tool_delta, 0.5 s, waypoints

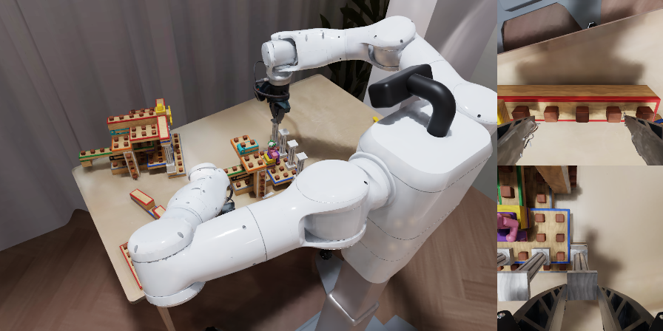R 99 794 1008, 0 100 1, -38 -1 93, 28. L -117 896 641, -8 96 25, -95 1 -33, 86. Camera 957, 0 71 70, 100 0 0

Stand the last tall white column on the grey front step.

R500500500500500500472 L503501515500500500501
